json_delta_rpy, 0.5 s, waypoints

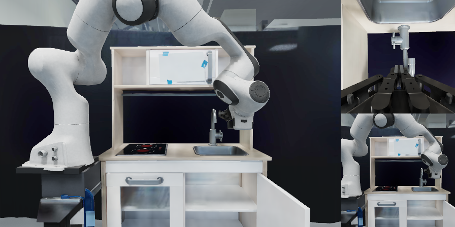R 595 243 383, -8 95 -30, -100 -7 4, 2. Camera 371 -753 437, -4 100 -3, 100 4 0

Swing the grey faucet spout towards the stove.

{"arm": {"position": {"x": -3.2, "y": 100.3, "z": 23.8}, "rotation": {"roll": 14.2, "pitch": -1.2, "yaw": -3.2}, "grip": 0.00}}
